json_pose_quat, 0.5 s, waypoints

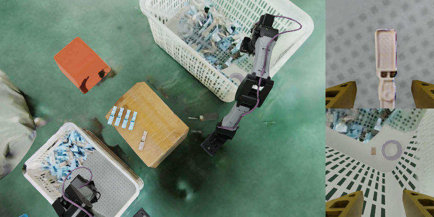R 185 -674 451, 12 -21 -97, -87 -50 0, 41. L 289 382 118, 13 30 -95, 90 -44 -1, 59. Camera 82 20 1506, 18 -18 -97, -71 -70 0
{"right": {"position": [0.185, -0.674, 0.451], "rotation": [0.062, 0.858, -0.498, 0.105], "gripper": 0.041}, "left": {"position": [0.289, 0.382, 0.118], "rotation": [0.091, -0.836, -0.523, -0.138], "gripper": 0.059}}

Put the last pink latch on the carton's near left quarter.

{"right": {"rotation": [0.062, 0.858, -0.498, 0.104], "gripper": 0.042}, "left": {"position": [0.290, 0.383, 0.119], "rotation": [0.095, -0.835, -0.523, -0.140], "gripper": 0.058}}
